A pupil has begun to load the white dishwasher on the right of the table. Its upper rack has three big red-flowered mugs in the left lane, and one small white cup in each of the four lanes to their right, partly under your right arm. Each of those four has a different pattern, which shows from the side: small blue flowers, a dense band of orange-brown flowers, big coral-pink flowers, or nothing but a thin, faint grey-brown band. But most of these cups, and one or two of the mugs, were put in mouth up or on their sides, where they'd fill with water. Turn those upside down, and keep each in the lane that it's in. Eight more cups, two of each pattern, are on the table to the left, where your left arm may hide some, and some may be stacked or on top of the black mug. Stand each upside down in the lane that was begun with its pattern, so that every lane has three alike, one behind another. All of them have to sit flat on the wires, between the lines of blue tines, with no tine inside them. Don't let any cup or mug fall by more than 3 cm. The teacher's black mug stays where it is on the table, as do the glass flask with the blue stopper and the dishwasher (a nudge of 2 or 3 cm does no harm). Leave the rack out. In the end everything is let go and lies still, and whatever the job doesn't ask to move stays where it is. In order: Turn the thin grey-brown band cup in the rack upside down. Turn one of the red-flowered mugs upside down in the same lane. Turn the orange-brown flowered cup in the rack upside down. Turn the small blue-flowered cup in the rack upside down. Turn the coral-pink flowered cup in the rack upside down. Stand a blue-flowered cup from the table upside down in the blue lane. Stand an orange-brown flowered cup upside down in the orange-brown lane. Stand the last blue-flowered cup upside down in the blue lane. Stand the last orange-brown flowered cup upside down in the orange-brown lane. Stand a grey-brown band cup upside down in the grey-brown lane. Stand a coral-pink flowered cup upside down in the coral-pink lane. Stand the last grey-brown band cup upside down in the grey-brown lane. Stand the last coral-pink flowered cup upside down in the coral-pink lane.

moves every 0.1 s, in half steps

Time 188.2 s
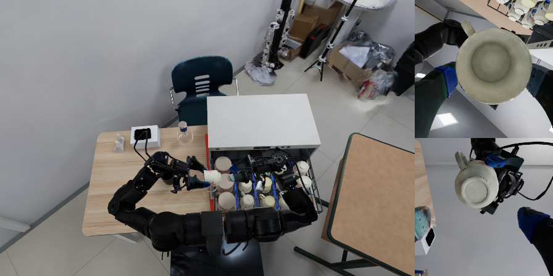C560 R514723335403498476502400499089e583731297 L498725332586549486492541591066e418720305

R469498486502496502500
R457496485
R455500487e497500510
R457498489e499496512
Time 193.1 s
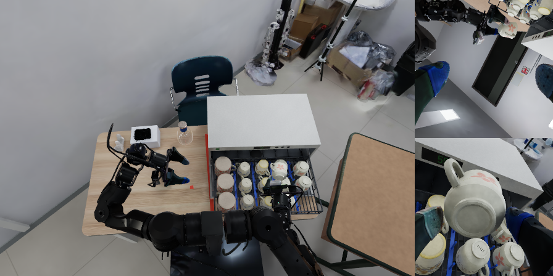C560 R576750345520523595591460491063e573718246 L479714335586549485492541591091e412709299

R606536469462550536490e473512484
R608532465462550538490
R604526466465548540490 Le496488496
R602522464463546542490 Le496488496
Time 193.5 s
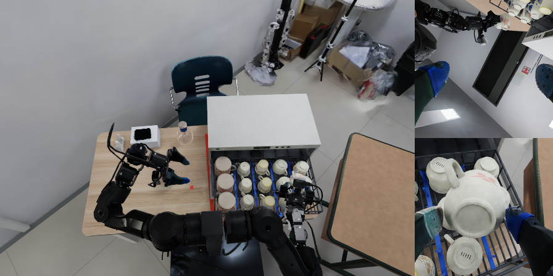C560 R596760336537559572593484466063e572719246 L479715335586549485493541591091e411708299

R605520463459544542490e536514540
R598510466459540542490e549508555
R592504468459540546490
R568504474457532541490
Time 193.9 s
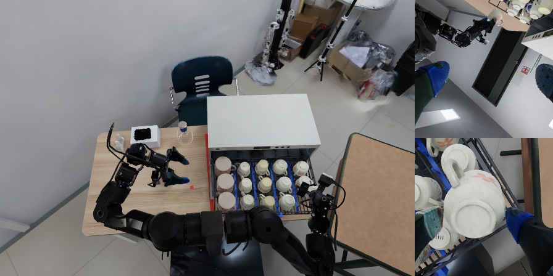C560 R612764328526589538583499445063e581719256 L479714335586549485492541591091e411708298

R547506479456526535490
R513520481464516528490
R495528484473512518490
R491522487485506509490
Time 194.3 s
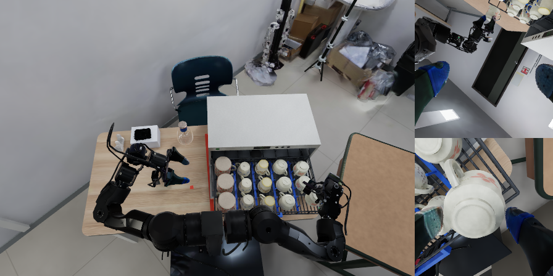C560 R613769324511598514577501436063e589714266 L479714335586549485492541591091e411708298

R502504498
R508496504
R508496504
R508496504
R508498504
R506498502
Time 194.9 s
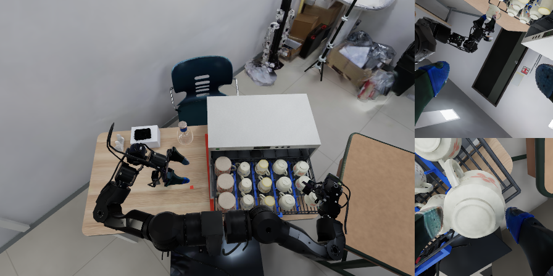C560 R613769324511599513577500436063e589714266 L479714335586549485492541591091e411708298

hold
hold
hold
hold
R498512500498500502490
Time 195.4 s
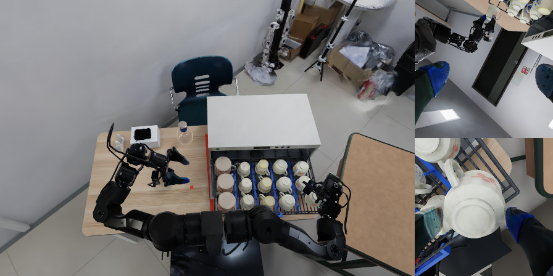C560 R614769324511598514577500436063e589714266 L479714335586549485492541591091e411708298

R496524502
R494538500
R494544498498500504490
R496546498
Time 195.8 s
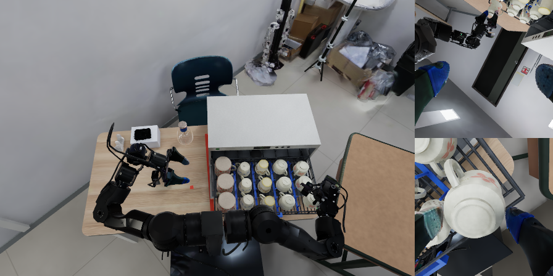C560 R614776324511599512576500435063e589715268 L479714335586549485492541591091e411708298

R498544500e492534507
R498542502e488540505
R496542502
R498534500502500500490
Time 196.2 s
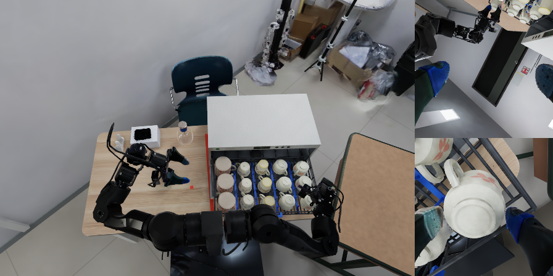C560 R614784324510599512576500436063e588720269 L479714335586549485492541591091e411708298

R500524502
R498516500
R500512502e490522501
R500506500e490520499
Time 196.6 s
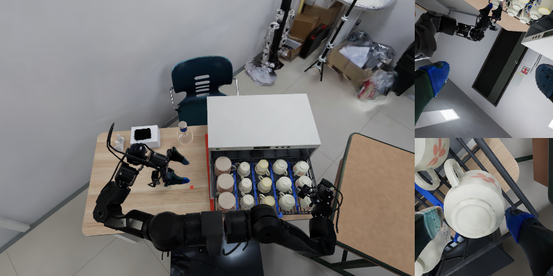C560 R614787325511598513576500436063e587722270 L479714335586549485492541591091e411708298

R494504500
R496502498
hold
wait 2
R498500500500500500514
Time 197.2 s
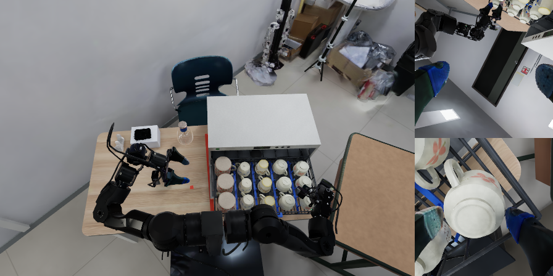C560 R614787325511599513576500435064e586723270 L479714335586549485492541591091e411708298

R498500500500500500514
R498488500502500500512
R498478500502498498500
R496462496
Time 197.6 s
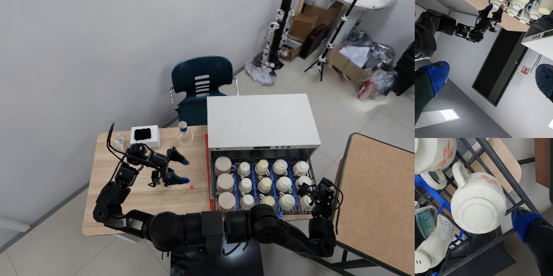C560 R614784326511598516577501436076e586723269 L479714335586549485492541591091e411708298

R495454490
R497436492500500498500
R495424490
R491436487
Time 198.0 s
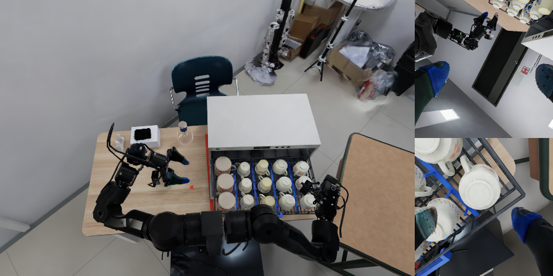C560 R613770324512598516577501436076e586720266 L479714335586549485492541591091e411708298

R487454481496500502500
R491480483494502504500e507476490
R496496494e506478496
R498502496
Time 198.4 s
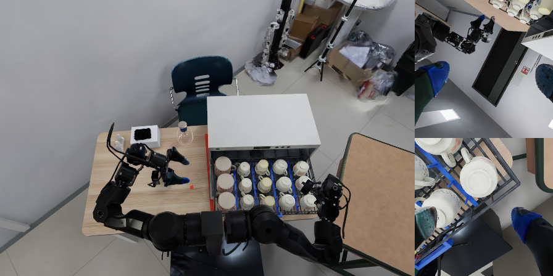C560 R612766322511598514576501436076e587717264 L479714335586549485492541591091e411708298

hold
hold
hold
hold
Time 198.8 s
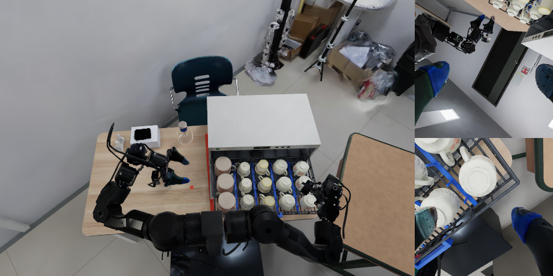C560 R612766322511599513576500435076e587716264 L479714335586549485492541591091e411708298

hold
hold
hold
hold
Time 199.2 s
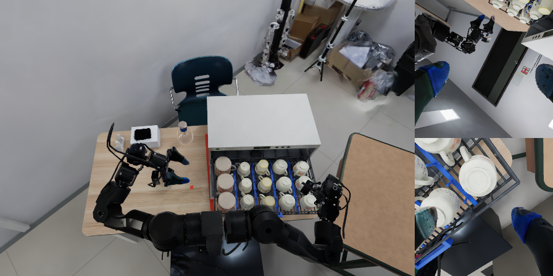C560 R612766322511599513576500435076e587716264 L479714335586549485492541591091e411708298

hold
hold
hold
hold
